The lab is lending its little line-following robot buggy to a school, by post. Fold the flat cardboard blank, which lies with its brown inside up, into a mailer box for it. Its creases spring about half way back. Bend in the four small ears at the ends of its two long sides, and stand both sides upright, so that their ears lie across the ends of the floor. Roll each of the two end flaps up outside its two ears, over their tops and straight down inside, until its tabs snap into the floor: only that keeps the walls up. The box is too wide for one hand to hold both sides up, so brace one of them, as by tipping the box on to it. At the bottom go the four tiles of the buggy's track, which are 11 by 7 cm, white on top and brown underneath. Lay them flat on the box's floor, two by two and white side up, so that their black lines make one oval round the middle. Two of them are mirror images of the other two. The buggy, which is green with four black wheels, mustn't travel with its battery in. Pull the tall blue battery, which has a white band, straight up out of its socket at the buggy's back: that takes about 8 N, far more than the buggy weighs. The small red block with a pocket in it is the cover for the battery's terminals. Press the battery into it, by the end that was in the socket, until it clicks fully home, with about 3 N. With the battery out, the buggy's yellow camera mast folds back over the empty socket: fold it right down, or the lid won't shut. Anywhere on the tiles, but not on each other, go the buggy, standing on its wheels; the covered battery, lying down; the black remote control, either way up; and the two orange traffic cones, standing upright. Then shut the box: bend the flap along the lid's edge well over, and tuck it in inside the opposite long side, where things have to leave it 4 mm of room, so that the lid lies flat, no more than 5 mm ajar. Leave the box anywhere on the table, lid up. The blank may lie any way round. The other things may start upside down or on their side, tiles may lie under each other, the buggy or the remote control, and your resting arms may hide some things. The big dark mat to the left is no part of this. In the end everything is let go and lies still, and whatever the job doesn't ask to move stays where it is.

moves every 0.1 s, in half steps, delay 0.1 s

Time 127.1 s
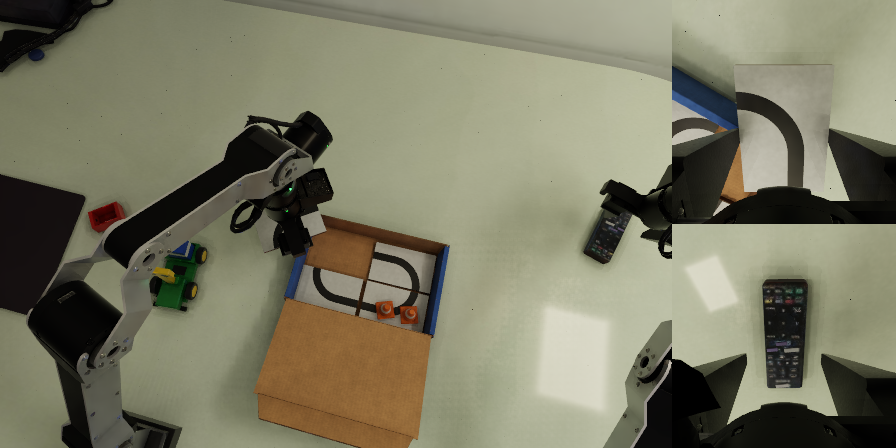C570 R627677316510599514418500558065 L481671317501600507471494595072

L558494467500544502490
L558494469500544502490
L555496472500540502490
L545496474500534502490
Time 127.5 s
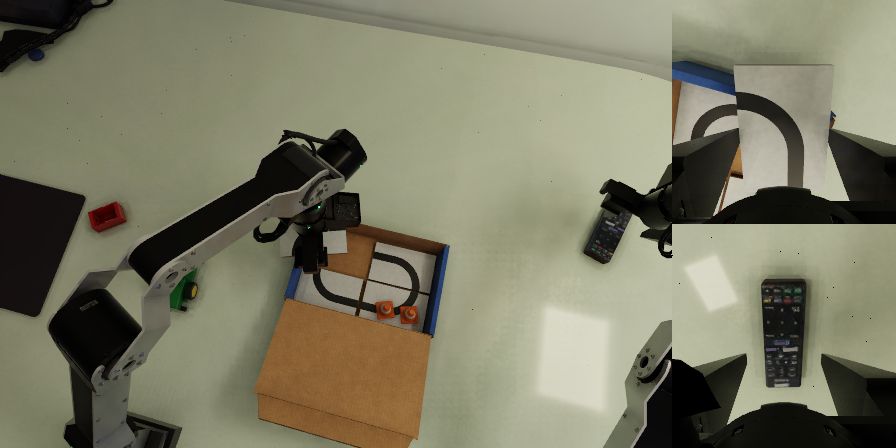C570 R626676316510598514418500558065 L492671311502600507499493600072

L536496478500528502490
L521496486500516502490
L516502490500512500490
L514506490500512502490
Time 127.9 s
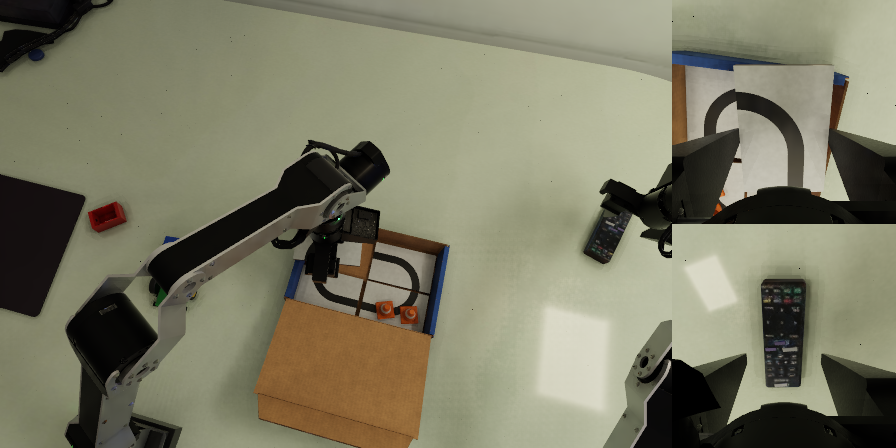C570 R626676316510598514418500558065 L497671308503600507514492599072

L515508488500514502490
L515508488500514500490
L514506490500512500490
L514506490498510500490
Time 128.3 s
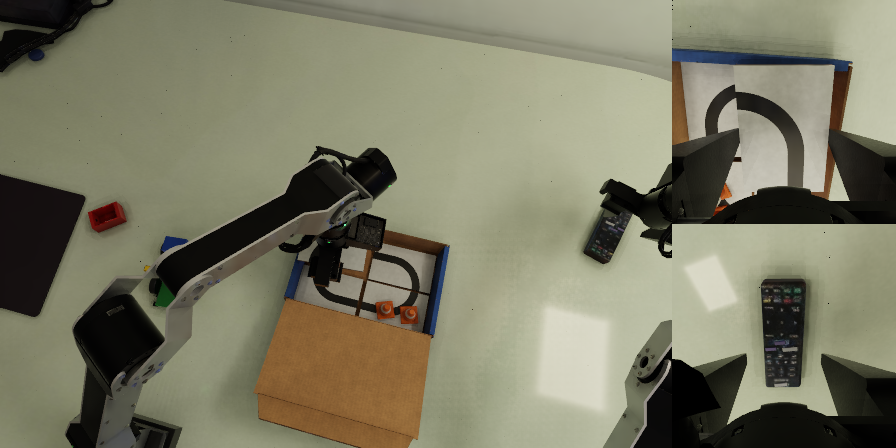C570 R626676316510598514418500558065 L500673307503600508521492598072

L516508490498512500490
L510504491500508502490
L509498494
L507494494
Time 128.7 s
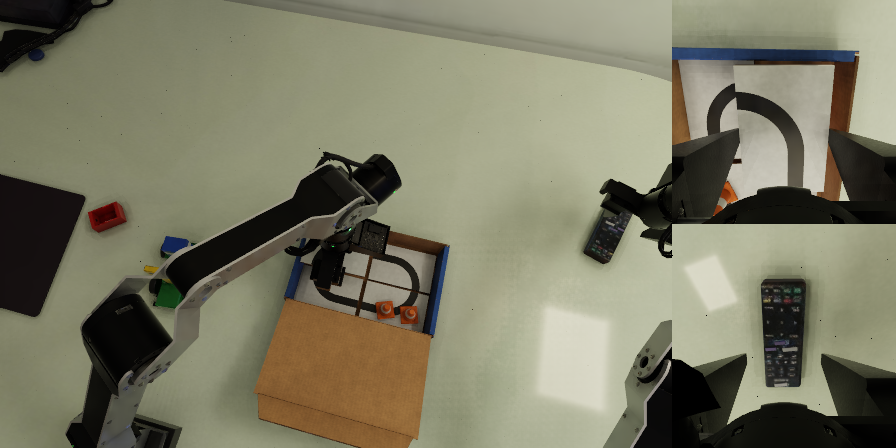C570 R626676316510598514418500558065 L501675306503600507525493597072

L503496497
L504496499
L503496497
L503496497
hold
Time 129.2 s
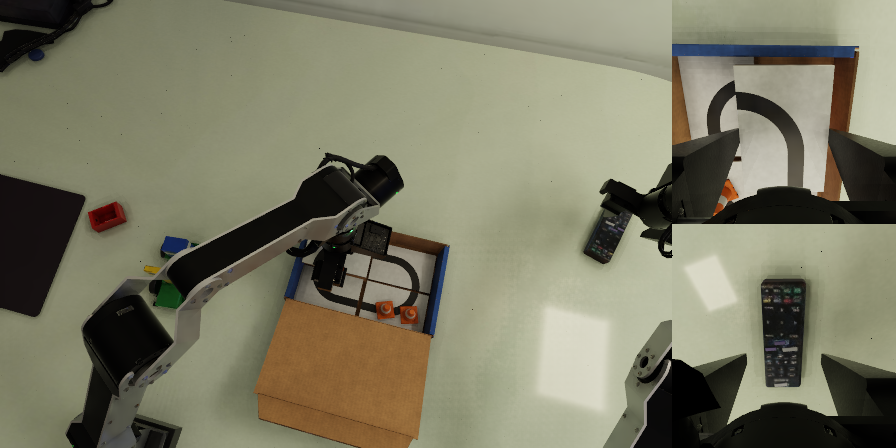C570 R626676316510598514418500558065 L502674306503600507526492596072

hold
hold
hold
R502522501 L498522500499502496490
R506546507500502500500 L494544501498502492490
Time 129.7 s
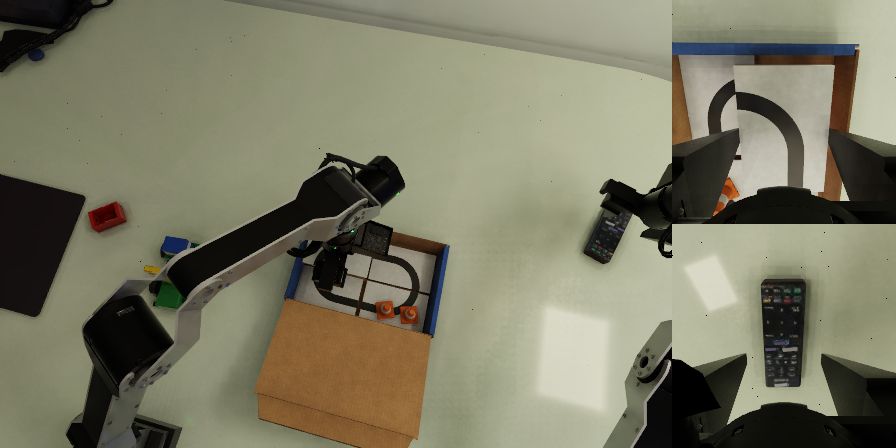C570 R626676316510598514418500558065 L502674306503600508526492596072

R505560505 L491554498497500495490
R505562503 L490552501
R504546501 L496542501
R505534503 L498532500
